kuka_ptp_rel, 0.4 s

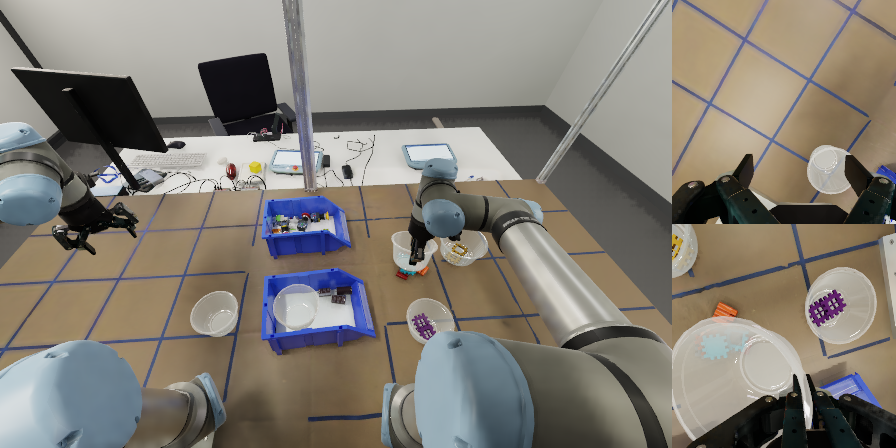R joints 77 -97 113 -99 -89 92, 412 -325 217, -13 4 -99, -96 26 14, 7. L joints -60 -78 -100 -89 90 -1, 425 472 348, 4 2 -100, 52 -85 0, 90. Camera -48 -67 901, 67 -4 -74, -6 -100 0

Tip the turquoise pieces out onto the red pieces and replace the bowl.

R: PTP_REL {A1 12.23, A2 10.68, A3 -11.90, A4 -4.17, A5 1.19, A6 -5.17}
R: GRIP(6.8)
